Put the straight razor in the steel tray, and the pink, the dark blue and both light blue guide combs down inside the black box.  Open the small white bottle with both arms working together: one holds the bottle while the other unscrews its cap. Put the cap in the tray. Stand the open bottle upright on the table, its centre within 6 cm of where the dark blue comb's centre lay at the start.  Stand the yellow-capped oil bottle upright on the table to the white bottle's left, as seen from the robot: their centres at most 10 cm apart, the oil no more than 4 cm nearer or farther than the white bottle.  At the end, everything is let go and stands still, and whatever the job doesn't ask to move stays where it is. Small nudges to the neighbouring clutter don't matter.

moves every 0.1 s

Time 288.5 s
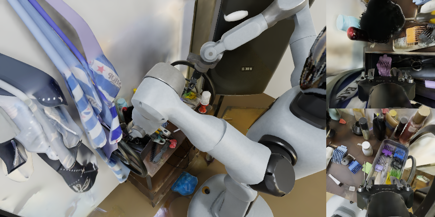C550 R537700450474596513533496594046e630575445 L444714382449580532569560460058e498572317

hold
hold
L504496498
L508492496
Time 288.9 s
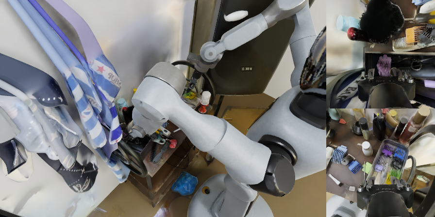C550 R537700450474596513533496594046e630575445 L445713381449580532569560459058e499571317

L510489495
L510490494
L510490494
L510490494
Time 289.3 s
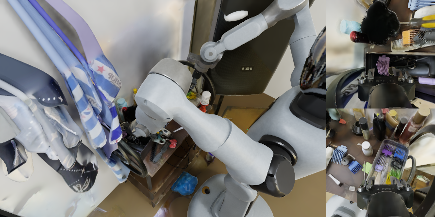C550 R537700450474596513533496594046e630575445 L448709380449580532568560459058e501567314

L510490494
L507493496
L508495495
L510495493
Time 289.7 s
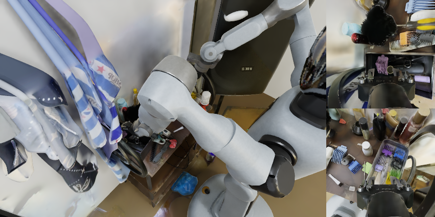C550 R537700450474596513533496594046e630575445 L452706378449580532568560459058e503564312

L513496492
L513496492
L513495492
L513495492
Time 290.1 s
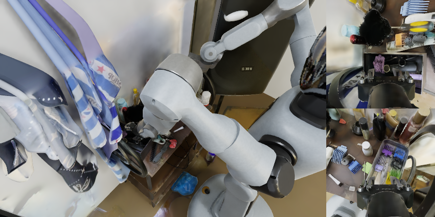C550 R537700450474596513533496594046e630575445 L457704375449580532568561459058e505561310

L513496492
L508498494
L507495494499499498500
L509492494498499497500
